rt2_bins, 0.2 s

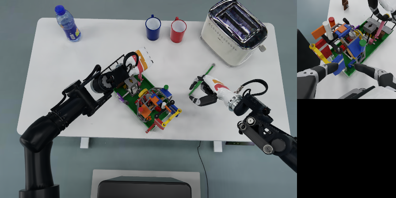R 447 -151 247, -4 77 -64, 100 1 -5, 25, tips -8 108 204, -9 157 207, -16 119 145, -37 123 145, -55 128 144. L 569 38 175, 25 12 -96, 64 -77 7, 19, tips -16 125 183, -11 172 183, 1 134 131, 21 141 129, 39 150 128. Camera 182 -12 1023, 29 1 -96, 4 -100 0

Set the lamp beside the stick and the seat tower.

0 121 109 125 115 114 146 181 128 127 128 128 128 128 128 128 128 128 128 128 128 128 128 127 129 116 128 127 128 255 128 128 128 128 128 128 128 128 128 128 128 128 128 128 128
